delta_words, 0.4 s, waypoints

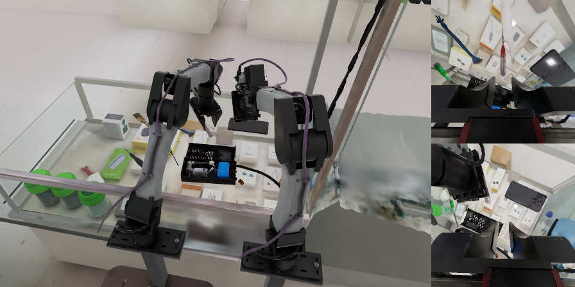R 85 638 793, -24 67 70, 97 8 25, 25. L -25 721 857, -5 98 21, 91 -4 42, 39. Camera 774, 0 69 72, 100 0 0

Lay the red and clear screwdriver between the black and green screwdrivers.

R right 1 down 1 near 1 tipaway 0 open 2 L right 2 down 3 away 1 tipaway 0 close 1
